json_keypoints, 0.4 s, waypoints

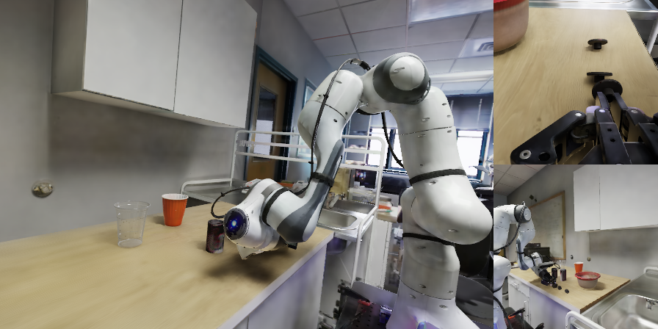R 385 -15 164, 0 -92 -39, -100 1 0, 12. Camera 85 741 464, 54 -84 -6, -83 -54 9
{"arm": {"points": [385.3, 95.6, 210.4, 400.6, -15.1, 164.0, 368.9, -15.0, 164.0]}}

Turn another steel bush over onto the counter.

{"arm": {"points": [383.8, 114.5, 207.4, 393.5, 3.8, 161.0, 373.2, 3.9, 161.0]}}
